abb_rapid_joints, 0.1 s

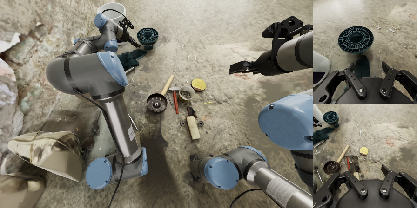R joints -72 -54 -113 -77 81 15, 376 -323 401, 45 -3 -89, -2 -100 2, 88. L joints -76 -134 -69 -46 54 58, 866 171 142, 40 -51 -76, -79 -62 0, 88. Camera 77 14 769, 40 0 -92, 0 -100 0
T_ROB_R: MoveAbsJ [-72.4,-54.5,-113.1,-76.8,80.9,15.5], vmax, fine, tool0;
T_ROB_R: g_MoveTo 87.6;
T_ROB_L: MoveAbsJ [-76.3,-134.5,-69.4,-46.4,53.9,57.9], vmax, fine, tool0;
T_ROB_L: g_MoveTo 87.6;

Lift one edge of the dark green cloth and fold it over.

T_ROB_L: MoveAbsJ [-77.9,-138.4,-67.1,-45.2,53.1,59.0], vmax, fine, tool0;
